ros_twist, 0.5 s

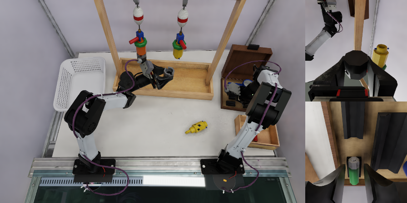R 328 -476 37, 3 17 -98, 99 -17 0, 31. L 371 -52 245, 32 -92 23, 94 33 0, 47. Camera -180 3 948, 50 2 -87, 0 -100 -2

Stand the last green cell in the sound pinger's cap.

right_twist: {linear: {x: 0.003, y: 0.001, z: 0.001}, angular: {x: 0.00, y: -0.01, z: 0.02}}
right_gripper: {position: 0.032}
left_twist: {linear: {x: 0.000, y: 0.000, z: 0.000}, angular: {x: 0.00, y: 0.00, z: 0.00}}
left_gripper: {position: 0.032}
